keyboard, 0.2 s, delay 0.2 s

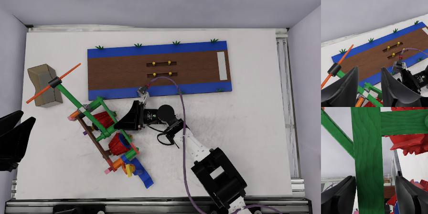R -144 743 32, -100 4 3, 4 100 -3, 47. L -270 396 30, 44 9 90, 90 -9 -43, 23. Camera 841, 1 99 13, 100 -1 0

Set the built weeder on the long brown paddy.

R> r1
